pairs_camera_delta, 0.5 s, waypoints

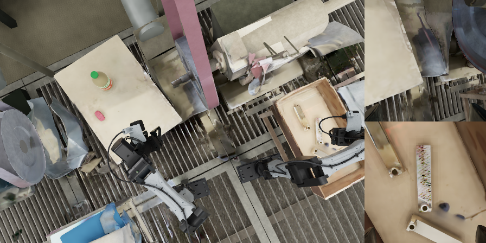R 638 45 1290, -2 -19 98, 100 -2 1, 71. L -118 39 1232, 22 -60 77, 85 -27 -45, 59. Camera 1487, 0 -7 -100

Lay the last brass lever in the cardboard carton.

done
